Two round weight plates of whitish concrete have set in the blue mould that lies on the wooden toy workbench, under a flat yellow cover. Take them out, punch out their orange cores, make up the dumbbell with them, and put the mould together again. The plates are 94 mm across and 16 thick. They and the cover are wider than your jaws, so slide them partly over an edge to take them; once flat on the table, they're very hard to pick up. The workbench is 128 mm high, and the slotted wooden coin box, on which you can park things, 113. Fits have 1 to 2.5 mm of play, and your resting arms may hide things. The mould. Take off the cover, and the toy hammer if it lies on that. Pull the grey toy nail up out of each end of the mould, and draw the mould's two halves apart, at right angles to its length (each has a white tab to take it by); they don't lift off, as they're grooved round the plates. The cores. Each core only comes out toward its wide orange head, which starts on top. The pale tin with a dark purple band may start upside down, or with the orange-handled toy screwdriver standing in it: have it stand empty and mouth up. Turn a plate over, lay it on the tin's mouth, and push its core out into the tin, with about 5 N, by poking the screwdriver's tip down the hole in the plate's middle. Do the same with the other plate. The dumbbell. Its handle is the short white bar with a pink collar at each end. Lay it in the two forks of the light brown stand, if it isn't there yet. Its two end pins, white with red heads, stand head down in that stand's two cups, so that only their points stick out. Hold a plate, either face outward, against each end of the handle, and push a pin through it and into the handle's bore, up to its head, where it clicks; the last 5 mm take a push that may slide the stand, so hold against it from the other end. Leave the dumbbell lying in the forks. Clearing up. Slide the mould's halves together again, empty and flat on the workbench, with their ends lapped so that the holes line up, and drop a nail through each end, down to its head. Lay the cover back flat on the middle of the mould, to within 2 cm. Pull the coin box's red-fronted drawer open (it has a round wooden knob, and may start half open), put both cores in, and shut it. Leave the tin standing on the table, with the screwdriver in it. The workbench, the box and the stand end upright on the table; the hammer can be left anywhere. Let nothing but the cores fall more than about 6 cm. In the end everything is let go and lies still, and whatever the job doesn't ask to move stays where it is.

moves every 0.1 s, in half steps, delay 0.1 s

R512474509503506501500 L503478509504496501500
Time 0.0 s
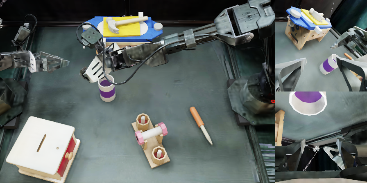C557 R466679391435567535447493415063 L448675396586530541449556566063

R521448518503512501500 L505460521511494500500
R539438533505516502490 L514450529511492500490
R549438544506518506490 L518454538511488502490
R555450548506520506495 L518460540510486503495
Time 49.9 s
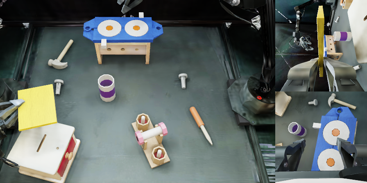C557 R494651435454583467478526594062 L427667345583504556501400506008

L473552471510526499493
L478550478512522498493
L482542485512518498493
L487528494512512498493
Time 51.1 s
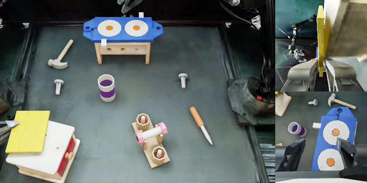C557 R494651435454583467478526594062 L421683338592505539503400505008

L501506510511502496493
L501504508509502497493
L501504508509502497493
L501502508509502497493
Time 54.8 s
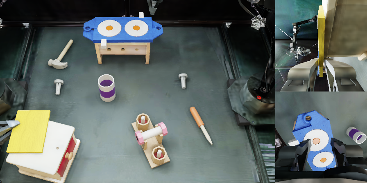C557 R521655438480596481497480402038 L421683339592501538501400501008

R496500495525384523500
R496500495525382523500
R498500494525382523500
R500500494522384522500
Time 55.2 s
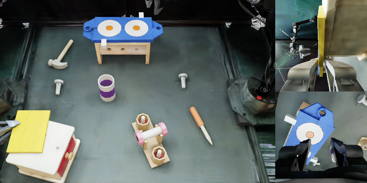C557 R520656438481596482568500427038 L421683339592501538501400501008

R501498491522384522500
R502498493523384524500
R497514516521420505500
R491532541519460489500
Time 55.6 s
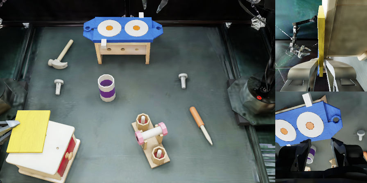C557 R520656439481597483598516487038 L421683339592501538501400501008

R487538547517482483500
R479542550519486481500
R475544555521484480500
R474542547519484481500
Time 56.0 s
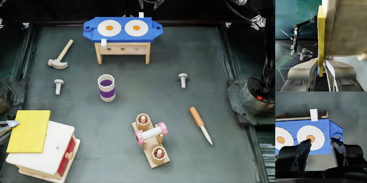C557 R516663449493600494600507497038 L421683339592501538501400501008

R479544541512490485500
R481542536506494492500
R485540531503496497500
R490534525503496497500
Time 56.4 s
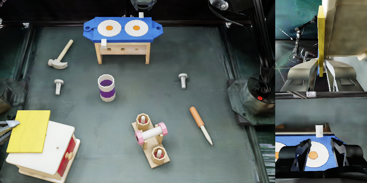C557 R512670456499600499600501502038 L421683339592501538501400501008

R495524521
R500520513
R502520506
R505520507
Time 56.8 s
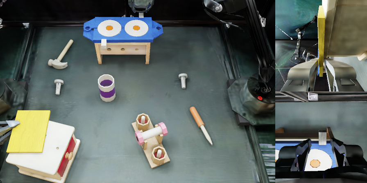C557 R510674458499600500600501502038 L421683339592501538501400501008

R507524502
R509522501
R509524501
R509524501
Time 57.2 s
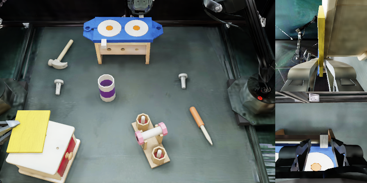C557 R510677458499600500600501502038 L421683339592501538501400501008

R509518501
R510514499
R510508499
R508506499
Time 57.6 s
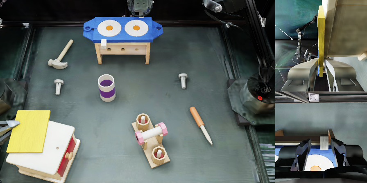C557 R510678458499600500600501502038 L421683339592501538501400501008

R509506501
R509504501
R508504499
R506502500
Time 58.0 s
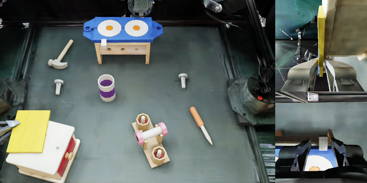C557 R511679458500600500600500503038 L421683339592501538501400501008

hold
hold
R500494500
R498496501
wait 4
R500494500
R500496500
R498496501
R498496501
R498496501
R498496501
hold
L500500500500500500523
L500500500500500500523
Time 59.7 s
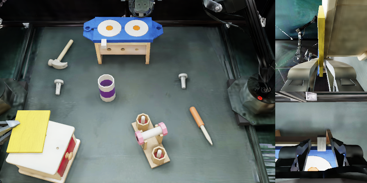C557 R511680458501600500600499503038 L421683339592501538501400501012

L500500500500500500517
hold
hold
hold
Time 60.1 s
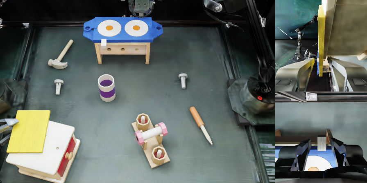C557 R511679458500600500600500503038 L421683339592501539501400501029

hold
L475498488
L445498477
L448498474
L450482473500504506508
L453464476498502513508
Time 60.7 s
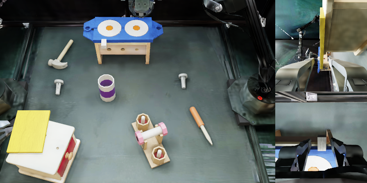C557 R511679458500600500600500503038 L414682337592501539501400499033

L466450482492504526500
L481442490487506536500
L503448508485508543500
L517456519485508543500
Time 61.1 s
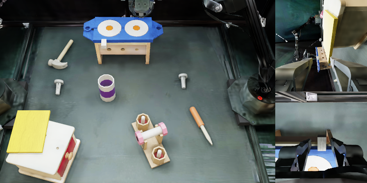C557 R511679458500600500600500503038 L410673335591521535521402504037

L529472534487508543500
L535482541487508543500
L539490544487508541500
L540494541487508541500
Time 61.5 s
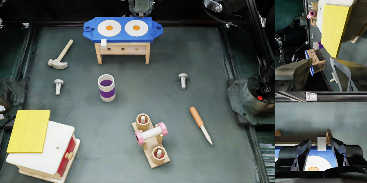C557 R511679458500600500600500503038 L416669343583547529547412508037

L540496541489508540500
L540496541489508540500
L540498541488508538500
L540500541486508539500
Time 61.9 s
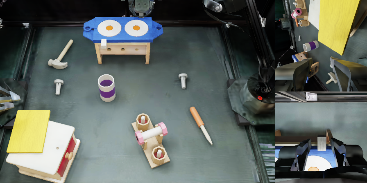C557 R511679458500600500600500503038 L422669352569569522569428510037

L540498541486506539500
L542496540486506539500
L544488535485504537500
L545484533483504536500
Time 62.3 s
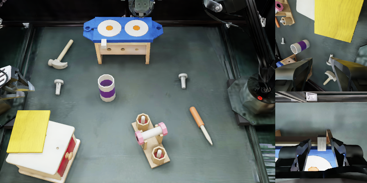C557 R511679458500600500600500503038 L428671362548586517586450508037

L549482531483504536500
L552484533483504536500
L554486532484504538500
L555486536485506537500
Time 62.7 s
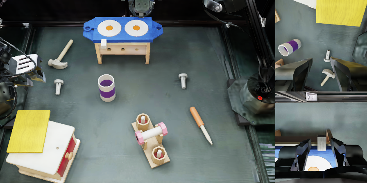C557 R511679458500600500600500503038 L434671370524597509596475508037

L556488538486506539500
L554488540486506539500
L561488548491504522500
L567488557494502508500
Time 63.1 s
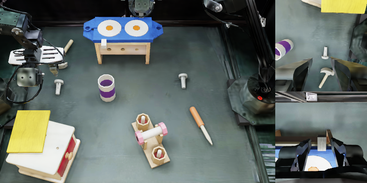C557 R511679458500600500600500503038 L440671378500600502600500507037

L569488558
L569488563
L569488565
L572486566
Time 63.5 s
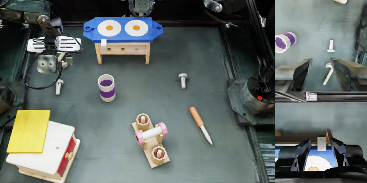C557 R511679458500600500600500503038 L449671388497600501600503507037

L554486545500504494500
L554488545500502494500
L561488553500504494500
L567488565
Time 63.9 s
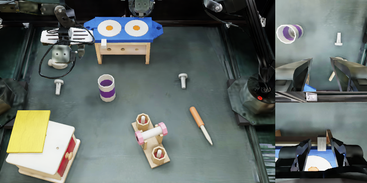C557 R511679458500600500600500503038 L457672397497600500600503506037

L551488548
L553488547502502493500
L560488555502504495500
L568490567502502495500
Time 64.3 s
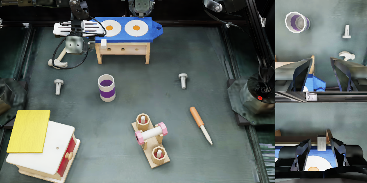C557 R511679458500600500600500503038 L465672405497600500600503506037

L549488550502502493500
L546496545502502493500
L547500543502504493500
L547504545502502493500
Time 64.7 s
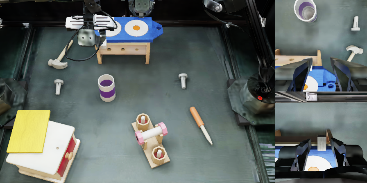C557 R511679458500600500600500503038 L471674413496600500600504507037

L542500540502502493500
L535494532502502493500
L528498520502504493500
L521502512502504493500
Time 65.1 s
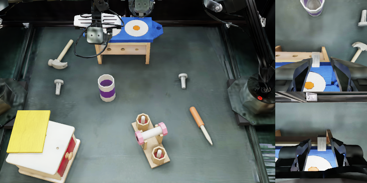C557 R511679458500600500600500503038 L475677418496600500600504507037

L516504509502504493500
L513504508502502493500
L511504507502502493500
L508508506501502496500
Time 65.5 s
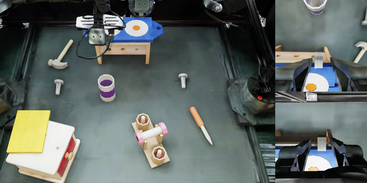C557 R511679458500600500600500503038 L476679419497600500600503507037

L508510506
L508502506501504496500
L508496506501504496500
L508492504501502496500
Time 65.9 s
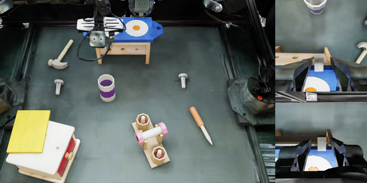C557 R511679458500600500600500503038 L476681419497600500600503506037

L508492504502502495500
L508492504502502495500
L508490504502502495500
L507490502
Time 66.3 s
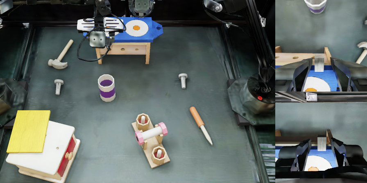C557 R511679458500600500600500503038 L477682419497600500600503506037

L505490502
L505490502
L505490502
L504490501
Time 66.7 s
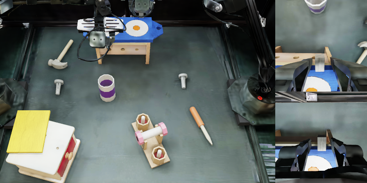C557 R511679458500600500600500503038 L477681419498600501600502506037

L503492501
L503492501
L503494501
hold
hold
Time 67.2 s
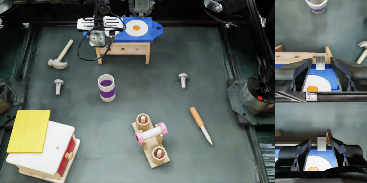C557 R511679458500600500600500503038 L477681419499600501600501506037

hold
L500500500500500500477
L500500500500500500477
L500500500499500498487
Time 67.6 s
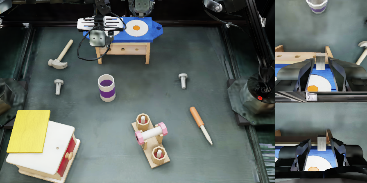C557 R511679458500600500600500503038 L477681419499600501600501506018

hold
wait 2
L499502490498500501506
L498502484
L500502475
